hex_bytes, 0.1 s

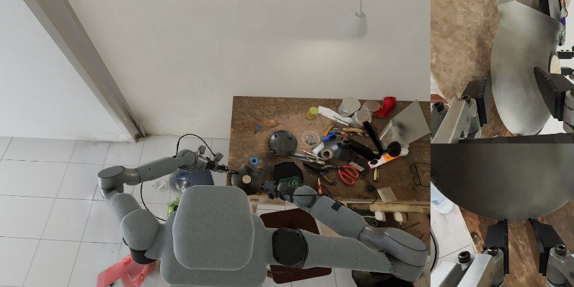R 241 1211 319, -41 82 39, 44 -19 88, 20. L 99 1194 388, 86 49 -13, 44 -85 -30, 40. Camera 1233, -1 90 43, 100 1 0

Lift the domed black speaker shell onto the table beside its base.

7EF7FD80D800800800CD87FA7EA8137DE809803A3E
